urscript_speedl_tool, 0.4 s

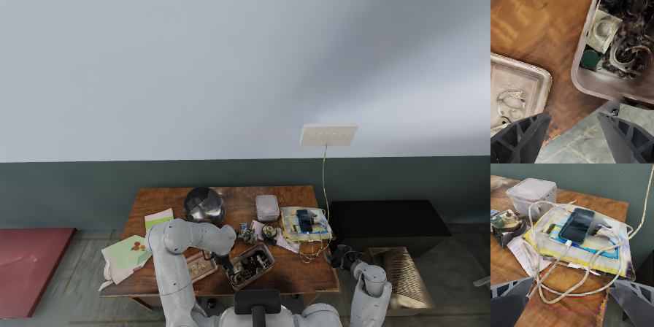R 435 1121 433, -32 60 74, 92 0 39, 79. L -129 1173 372, -11 98 -15, 74 -3 -68, 48. Camera 1301, 0 74 68, 100 0 0

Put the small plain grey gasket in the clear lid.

speedl(in_tool([0.000, 0.000, 0.000, 0.00, 0.00, 0.00]), a=5) # right
rq_move(0) # right
speedl(in_tool([0.057, 0.102, 0.007, -0.01, -0.13, -0.10]), a=5) # left
rq_move(103) # left
